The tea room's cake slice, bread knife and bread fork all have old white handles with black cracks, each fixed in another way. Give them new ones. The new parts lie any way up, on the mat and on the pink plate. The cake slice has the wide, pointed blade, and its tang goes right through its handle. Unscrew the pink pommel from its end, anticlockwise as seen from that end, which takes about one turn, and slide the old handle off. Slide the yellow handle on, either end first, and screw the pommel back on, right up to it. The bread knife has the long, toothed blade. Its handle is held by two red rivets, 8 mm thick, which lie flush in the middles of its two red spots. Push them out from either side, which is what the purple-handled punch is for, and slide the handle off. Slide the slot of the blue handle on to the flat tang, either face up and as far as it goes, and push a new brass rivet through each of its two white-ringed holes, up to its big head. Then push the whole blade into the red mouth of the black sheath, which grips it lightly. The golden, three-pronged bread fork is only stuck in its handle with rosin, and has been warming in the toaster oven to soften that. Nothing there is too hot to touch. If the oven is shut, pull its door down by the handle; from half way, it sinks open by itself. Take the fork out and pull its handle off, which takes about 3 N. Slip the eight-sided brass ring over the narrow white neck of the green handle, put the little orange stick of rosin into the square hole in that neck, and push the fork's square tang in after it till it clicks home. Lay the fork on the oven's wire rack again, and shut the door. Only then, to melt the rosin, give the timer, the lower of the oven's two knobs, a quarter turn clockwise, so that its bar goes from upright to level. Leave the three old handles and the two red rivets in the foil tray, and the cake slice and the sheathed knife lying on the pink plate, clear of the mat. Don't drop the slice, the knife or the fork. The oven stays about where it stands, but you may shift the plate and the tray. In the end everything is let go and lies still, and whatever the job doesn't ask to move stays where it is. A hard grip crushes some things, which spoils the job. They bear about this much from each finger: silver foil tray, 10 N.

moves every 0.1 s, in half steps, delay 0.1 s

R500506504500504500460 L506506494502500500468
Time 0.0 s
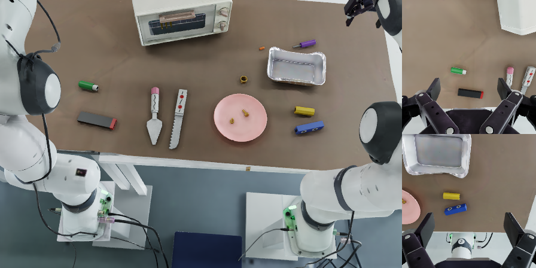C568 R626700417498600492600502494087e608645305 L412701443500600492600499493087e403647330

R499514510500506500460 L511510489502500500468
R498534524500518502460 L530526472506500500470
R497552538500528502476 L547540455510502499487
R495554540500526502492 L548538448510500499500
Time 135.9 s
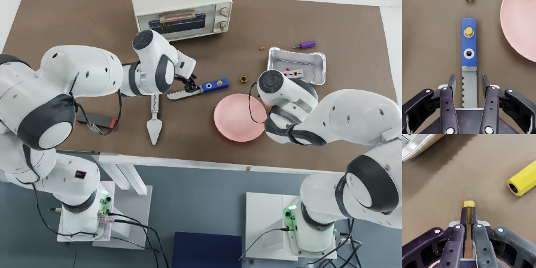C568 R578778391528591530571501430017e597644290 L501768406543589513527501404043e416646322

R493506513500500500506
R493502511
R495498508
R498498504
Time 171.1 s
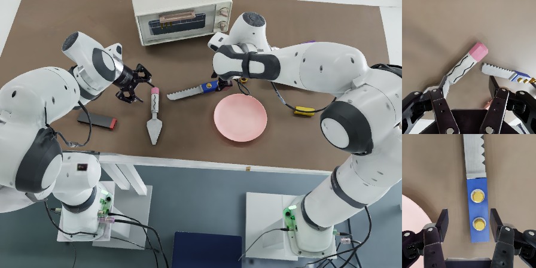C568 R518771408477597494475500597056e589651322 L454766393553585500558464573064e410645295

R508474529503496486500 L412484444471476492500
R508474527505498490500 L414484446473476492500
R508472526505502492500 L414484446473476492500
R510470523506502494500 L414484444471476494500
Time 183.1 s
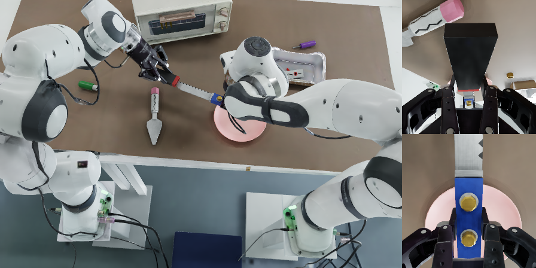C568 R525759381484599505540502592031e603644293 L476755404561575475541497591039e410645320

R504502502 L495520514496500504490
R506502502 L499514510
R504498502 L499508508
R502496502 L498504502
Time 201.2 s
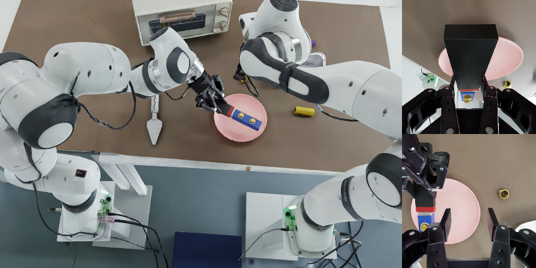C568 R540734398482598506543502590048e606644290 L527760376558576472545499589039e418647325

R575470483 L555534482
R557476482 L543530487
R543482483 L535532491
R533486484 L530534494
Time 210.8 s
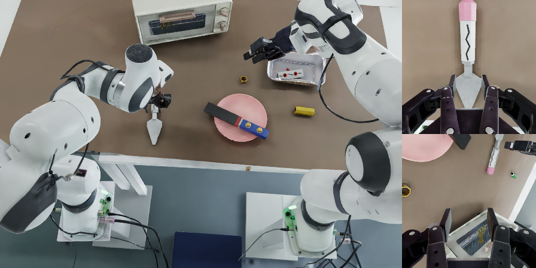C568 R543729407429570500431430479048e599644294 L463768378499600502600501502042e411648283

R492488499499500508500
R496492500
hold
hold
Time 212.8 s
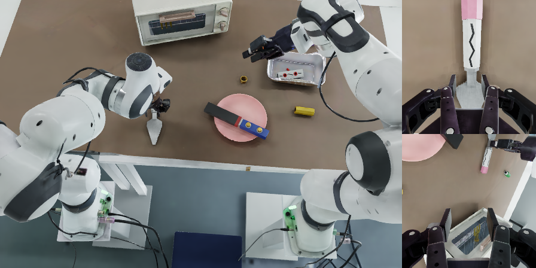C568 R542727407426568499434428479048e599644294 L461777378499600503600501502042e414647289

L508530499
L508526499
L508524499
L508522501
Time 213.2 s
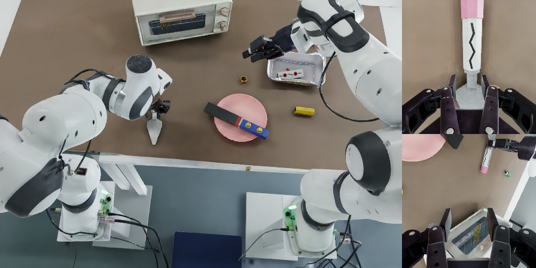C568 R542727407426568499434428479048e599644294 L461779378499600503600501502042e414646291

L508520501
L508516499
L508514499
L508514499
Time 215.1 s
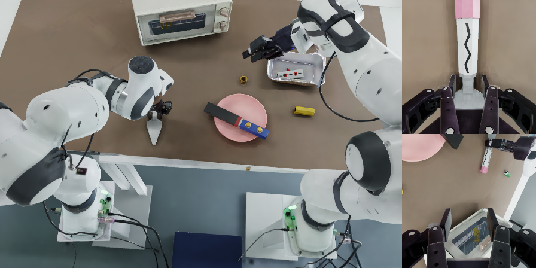C568 R542727407426568499434428479048e599644294 L463782378500600501600500502042e415646296

L498498498500498502460
L498498500500500500460
L500498500500500500476
L500498500500500500483
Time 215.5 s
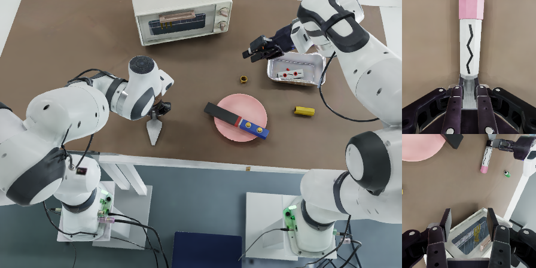C568 R542727407426568499434428479048e599644294 L462782378499600501600501503017e415646296

L500498500500500500483
L500498500500500500483
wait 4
R494502496 L500492502
R486502495 L500486502
R461502487 L500468502502502500490
R436502479 L500452504502504498490
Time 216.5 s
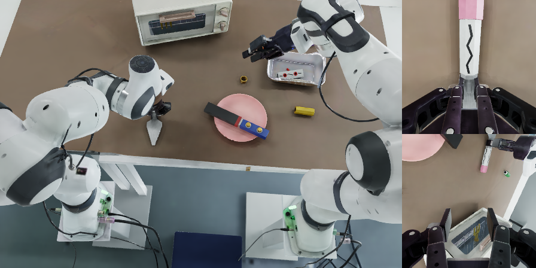C568 R541727407426567499435427479048e598644294 L462781378499600500600501503017e414646294

R414504472 L504444506504510496490
R403506465 L510440505505516492490
R419508468 L512452501505518492490
R425506467 L520462503507526487490
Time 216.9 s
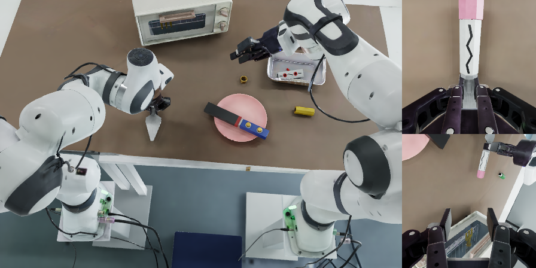C568 R528727404425567498435427477048e597644294 L462773380500600502600500499017e413646290

R427506467 L528468504507534483490
R442504470498504496500 L537474509508542477490
R454504473498504496500 L543476513510546475490
R475504482 L545478517512548475490
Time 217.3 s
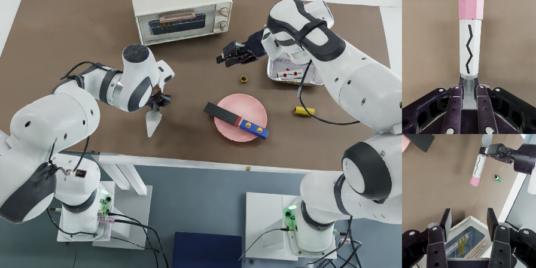C568 R518727401426567498435427477048e596644293 L466768382508600505597493479017e409647288

R489502487 L545480519514550475490
R495502490 L545482519516550475490
R497502490 L545486519516548475490
R497502490 L543490519518548477490
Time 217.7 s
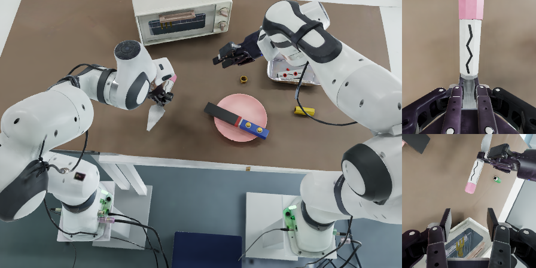C568 R517727401426567498435427477048e596644293 L471764385519598508590486458017e406646289

R497502490 L543494519519548479490
R497502490e489502483 L543496519521546478490
R497500490e489502483 L544496521521546478490
R501500492 L542498523523546480490
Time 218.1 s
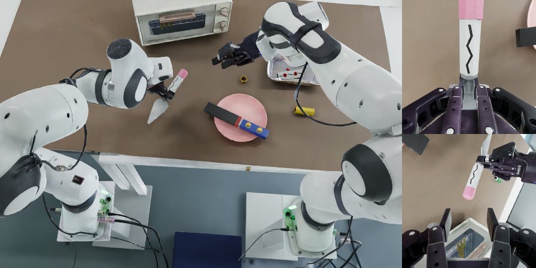C568 R516728400426567498435427479048e596644292 L477760388531594512575483436017e403645291

R508498495 L540498523525544482490
R510496497 L540496525525544482490
R508496499 L542496525527542482490
R504496498 L542494529529542482490
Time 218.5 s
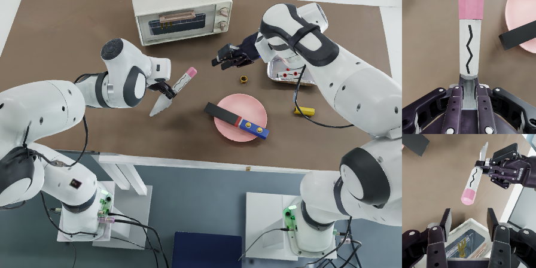C568 R517728400427568500434428479048e595644291 L482758391542590514557486419017e400645295

L542494531531540484490
L542494533531540486490
L542494533533538488490
L538496533531536488490
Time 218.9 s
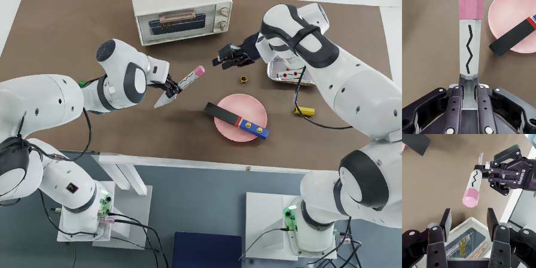C568 R517728399427568500433428479048e594645290 L488754394554582517535496406017e398644300

L534500532529530490490
L528504528526524492490
L518508523520514497490
L516510521518512499490
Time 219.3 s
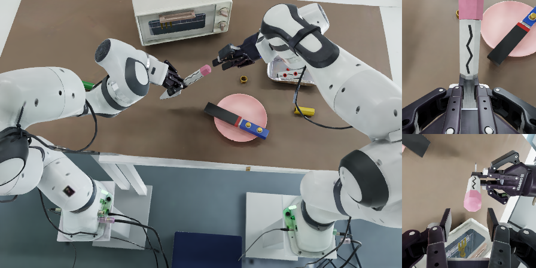C568 R517728399427568499434428479048e594645290 L492752396561577518523504403017e398644303

L514510521518510499490
Re490502501 L514508521518512497490
Re488502499 L512510521516510497490
L509512519514508499490
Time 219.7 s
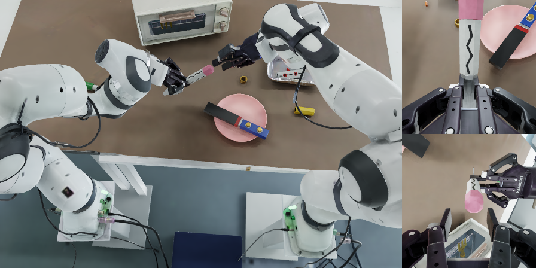C568 R517728399426568499434428480048e594645290 L494750398564574519517511402017e398644305

R498496504 L507514518512506501490
R498494502 L505516514508504501490
R498496500 L503518512506500502490
L501520510
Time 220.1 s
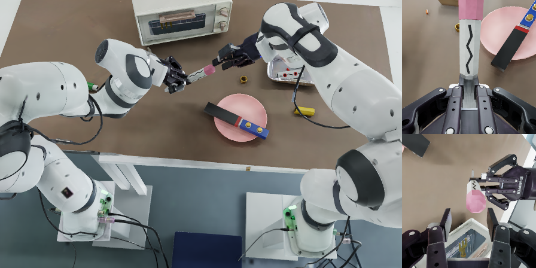C568 R517728399426568499434428480048e593645290 L495750399566573519513514402017e398644306

L501520508
L501520510
L499518510
L501512508
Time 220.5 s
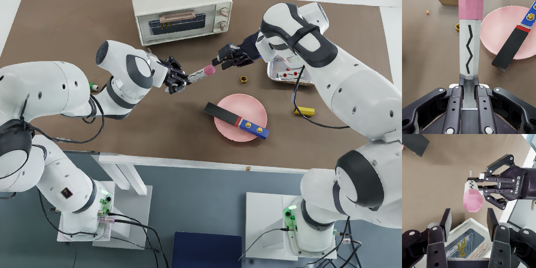C568 R517728399426568499434428479048e593645290 L495751399565573520514515402017e399644307

L500506506
hold
hold
L498496498
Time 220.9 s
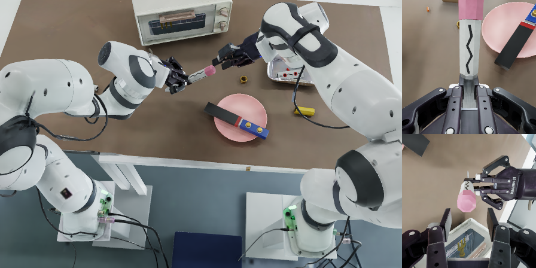C568 R517728399426568499434428479048e593645290 L495753400565573521514516402017e401644309

L498496496
L498496496
L498496496
L498496496
L498496496
L498496496
L498496496
R498504500 L498496496
R496506500 L498496496
R488512501 L498498496
R482520501502502500500 L498500496
R476526504 L498502496
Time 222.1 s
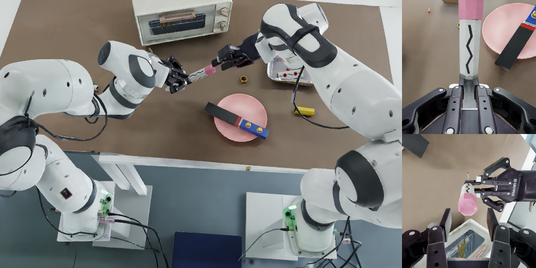C568 R516728398426567498434428479048e593645290 L495752400565573521514516402016e400644308

R474530508 L498502496
R477528510 L498502496
R481522511
R481520513
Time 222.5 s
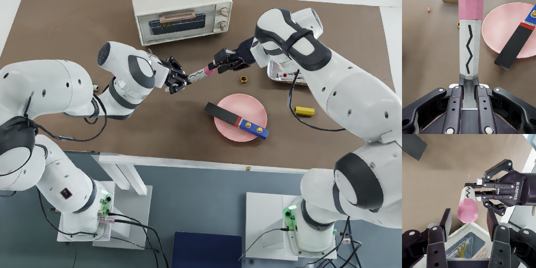C568 R514731397427568500433428479048e592645290 L495752400565573521514516402016e400644308

R481522515502502502500
R477524516
R477524516
R477522514
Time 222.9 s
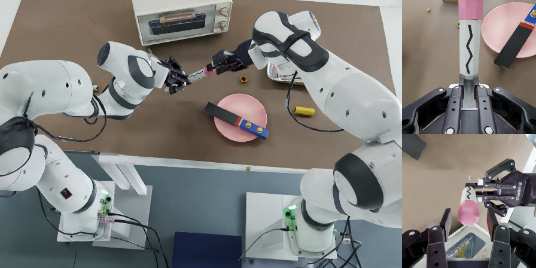C568 R512733397427568501433429479048e592645290 L495752400565573521514516402016e400644308

R479520514
R481516515
R483514515
R485512515e502500524
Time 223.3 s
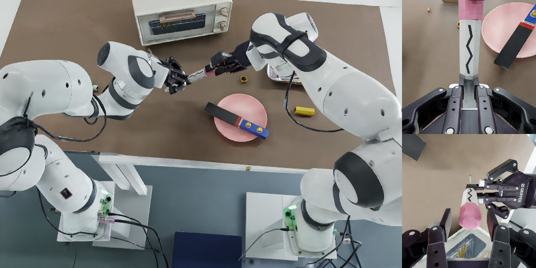C568 R512734398427568501433429479048e592645291 L495752400565573521514516402016e400644308

R485510513e502500522
R487510515
R491506515
R493502515
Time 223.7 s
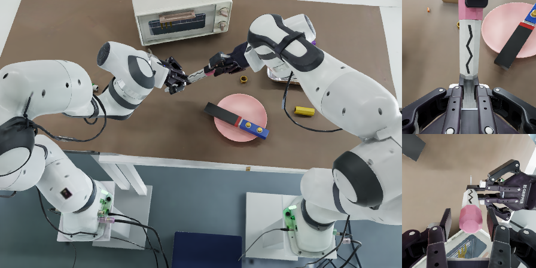C568 R510735398427568501433429479048e591645292 L495752400565573521514516402016e400644308

R493496511
R495494508
R496496504
hold
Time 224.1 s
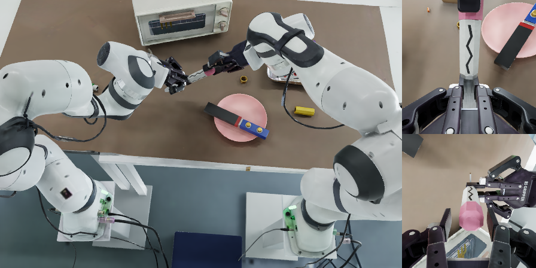C568 R509735400426567501434428479048e592645295 L495752400565573521514516402016e400644308

hold
R504500496
R504500496
R504500496
R504500498
R504500496
R504500498
R504500496
R504500496502502498460
R504500496502502498460
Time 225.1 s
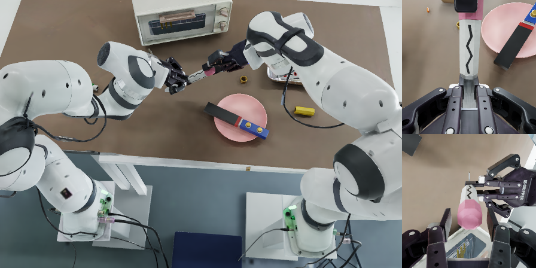C568 R509735400426567501434428479048e592645295 L495752399565573521514516402016e400644308

R504500496502502498460
R504500496500502498469
R504500496500502498472
R504500496500502498472
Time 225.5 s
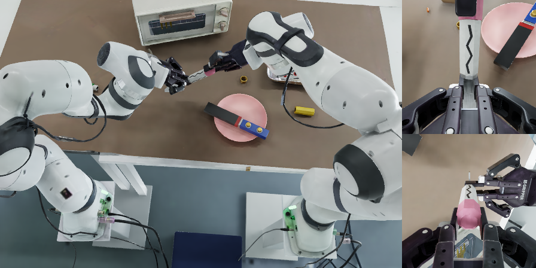C568 R509735400426567501434428479028e592645295 L495752399565573521514516402016e400644308

R504500496500502498472
R504500498
hold
L498500504
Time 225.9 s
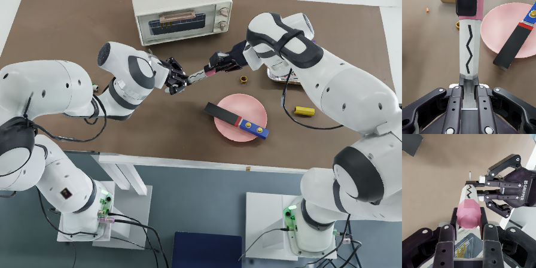C568 R510735399427568502433429478028e592645294 L495752399565573521514516402016e400644308

L498500504
R500500500534470500490 L496500504498502500490
R500500500568438499490 L496500504496504500490
R500500500594414499490 L496502504494506500490
